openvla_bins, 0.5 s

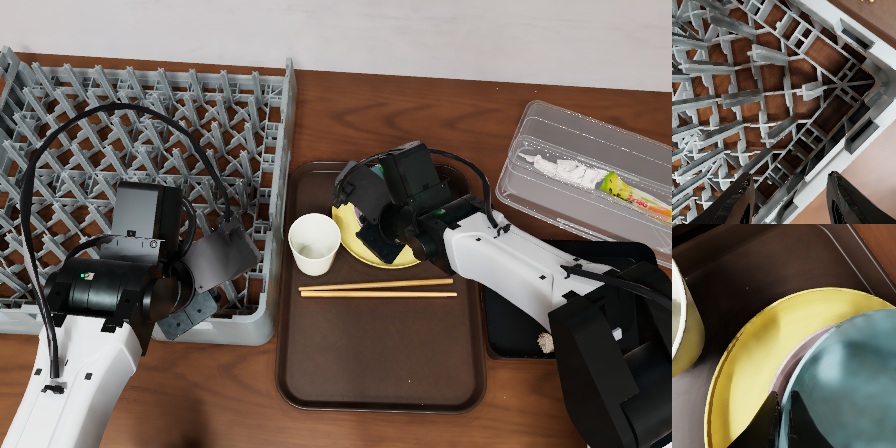R 49 -6 869, -37 -4 93, 61 -77 21, 5. L -175 72 714, 3 6 100, 54 84 -6, 34. Camera 846, 1 -46 -89

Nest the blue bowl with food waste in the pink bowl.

128 128 128 128 128 128 0 128 128 128 128 128 128 96
